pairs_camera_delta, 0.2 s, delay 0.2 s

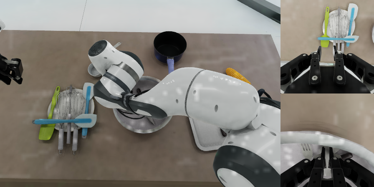R -41 20 841, 25 47 84, 17 -88 44, 11. L -393 -41 555, 0 45 89, 100 -4 2, 33. Camera 790, 0 -45 -89

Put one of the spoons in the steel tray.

R: position x=+3 y=-35 z=-71 rotation rx=-0.3 ry=+0.2 rz=-0.1 grip=-11 | L: position x=+0 y=+0 z=+0 grip=+1
